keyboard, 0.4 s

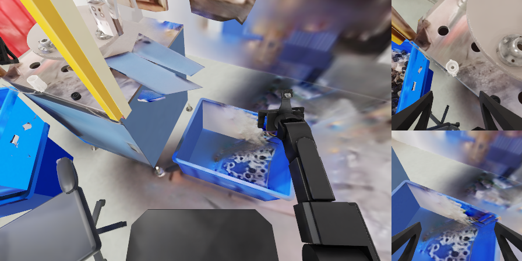R 291 527 384, 7 55 83, 99 -12 0, 99. L -526 312 395, -20 81 55, 94 1 33, 63. Base. Camera 1093, 0 87 50, 100 0 0

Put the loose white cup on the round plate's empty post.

L> a11 f50 w5 i1 x1
